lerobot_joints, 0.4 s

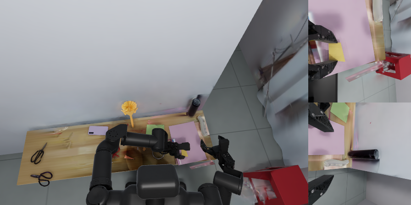R joints 25 -11 -32 -156 -3 72 42, 373 -332 218, 79 22 -57, 26 -97 -1, 108. L joints 109 170 77 -96 69 45 4, 300 -184 36, 1 -54 -84, -100 -3 1, 49. Camera 52 -4 1353, 44 3 -90, 4 -100 -1
{"right_j1.pos": 24.9, "right_j2.pos": -10.9, "right_j3.pos": -32.4, "right_j4.pos": -156.0, "right_j5.pos": -3.4, "right_j6.pos": 72.2, "right_j7.pos": 42.4, "right_grip.pos": 100, "left_j1.pos": 108.9, "left_j2.pos": 170.2, "left_j3.pos": 76.6, "left_j4.pos": -96.3, "left_j5.pos": 68.6, "left_j6.pos": 45.3, "left_j7.pos": 4.5, "left_grip.pos": 46}

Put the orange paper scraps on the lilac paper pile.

{"right_j1.pos": 24.9, "right_j2.pos": -10.9, "right_j3.pos": -32.4, "right_j4.pos": -156.0, "right_j5.pos": -3.4, "right_j6.pos": 72.2, "right_j7.pos": 42.4, "right_grip.pos": 100, "left_j1.pos": 109.4, "left_j2.pos": 170.3, "left_j3.pos": 75.8, "left_j4.pos": -95.7, "left_j5.pos": 67.9, "left_j6.pos": 44.7, "left_j7.pos": 3.9, "left_grip.pos": 36}
